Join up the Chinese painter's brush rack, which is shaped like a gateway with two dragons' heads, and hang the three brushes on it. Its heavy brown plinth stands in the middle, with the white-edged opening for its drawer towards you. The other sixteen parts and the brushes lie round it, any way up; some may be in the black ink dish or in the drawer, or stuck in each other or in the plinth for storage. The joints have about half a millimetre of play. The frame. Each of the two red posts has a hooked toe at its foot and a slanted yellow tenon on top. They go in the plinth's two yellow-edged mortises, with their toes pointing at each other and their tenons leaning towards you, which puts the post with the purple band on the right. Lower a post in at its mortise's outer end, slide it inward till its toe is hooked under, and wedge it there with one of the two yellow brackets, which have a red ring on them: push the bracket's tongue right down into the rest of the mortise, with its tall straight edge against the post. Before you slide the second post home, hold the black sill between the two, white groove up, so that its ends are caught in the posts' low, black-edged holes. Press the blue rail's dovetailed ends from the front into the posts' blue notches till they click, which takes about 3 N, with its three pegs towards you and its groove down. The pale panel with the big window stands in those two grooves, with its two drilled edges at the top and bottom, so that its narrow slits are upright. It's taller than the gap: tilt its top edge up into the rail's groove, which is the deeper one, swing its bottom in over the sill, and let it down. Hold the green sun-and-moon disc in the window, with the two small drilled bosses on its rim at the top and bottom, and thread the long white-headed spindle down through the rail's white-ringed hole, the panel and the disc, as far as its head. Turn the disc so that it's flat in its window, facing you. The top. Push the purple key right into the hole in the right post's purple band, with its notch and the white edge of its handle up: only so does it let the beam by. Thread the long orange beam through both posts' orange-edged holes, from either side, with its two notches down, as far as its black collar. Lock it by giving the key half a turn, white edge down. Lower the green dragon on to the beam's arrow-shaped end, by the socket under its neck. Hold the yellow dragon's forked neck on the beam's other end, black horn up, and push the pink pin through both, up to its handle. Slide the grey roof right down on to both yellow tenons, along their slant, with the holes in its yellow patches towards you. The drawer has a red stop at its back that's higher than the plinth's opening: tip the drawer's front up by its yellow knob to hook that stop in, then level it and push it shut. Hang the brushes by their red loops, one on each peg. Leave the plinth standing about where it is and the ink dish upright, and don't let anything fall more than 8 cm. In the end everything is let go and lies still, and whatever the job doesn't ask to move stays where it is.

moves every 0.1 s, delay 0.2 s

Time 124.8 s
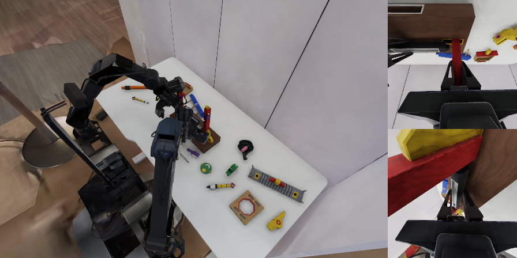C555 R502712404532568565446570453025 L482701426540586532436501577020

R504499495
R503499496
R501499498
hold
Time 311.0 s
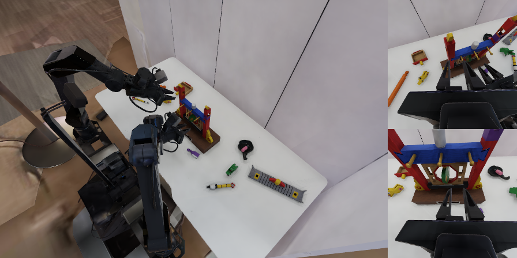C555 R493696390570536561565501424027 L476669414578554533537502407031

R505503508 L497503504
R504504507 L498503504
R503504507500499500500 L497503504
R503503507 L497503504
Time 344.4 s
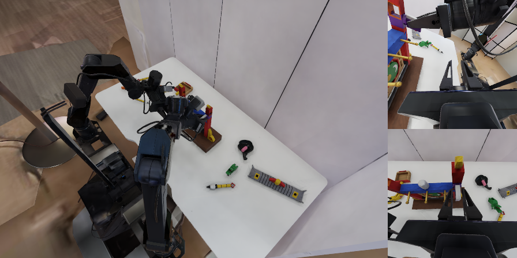C555 R511675387563553557567500426024 L475676384552512416427456448023

R497501499
R498501500
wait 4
R489493492 L493498510502498501509
R479486484 L487497521504496503509
R482485488 L490494518503497502505
R492490496 L489497520504496503500
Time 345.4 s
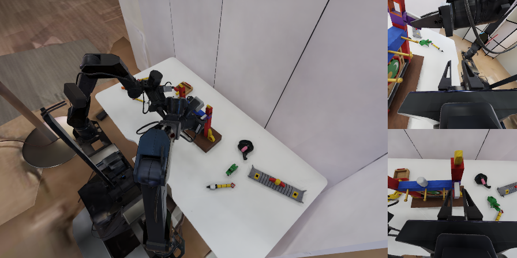C555 R508675383563555555567498426024 L472677387554516417429456445031

R499498499 L485503525506495504500
L481505532506493506500
L482504534507492505500
L481506533507492506500
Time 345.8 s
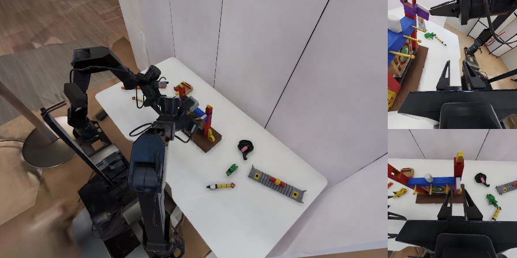C555 R505672382562554557568500427024 L466678396556525421434456439031

L481506532507493506500
L482507532507493506500
L482508533507493506500
L481508532507493506500
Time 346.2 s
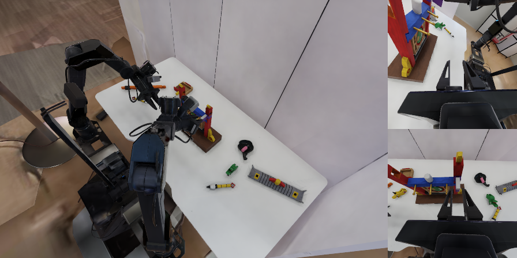C555 R505672382562554557568500426024 L458682408561537429443458429031

L481509533507493506500
L481510533507493506500
L481511533507492506500
L481511532507493506500
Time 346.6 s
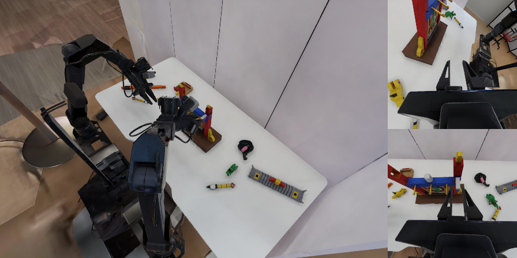C555 R505672382562554557568500426024 L450686420563548439453461421031

L480512532507493506500
L481512532507493506500
L481512532507493506500
L480512532507493506500
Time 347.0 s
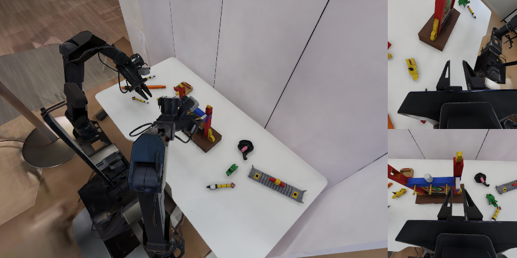C555 R505672382562554557568500426024 L442691431563559450464466413031

L480513532507493506500
L480513532506493506500
L480513532507493506500
L480513532507493506500
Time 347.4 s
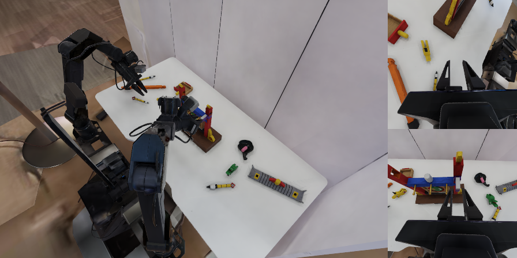C555 R505672382562554557568500426024 L434696443562568462474472408031

L481513532507494506500
L481514533507494506500
L481514532507493506500
L481514532508493505500
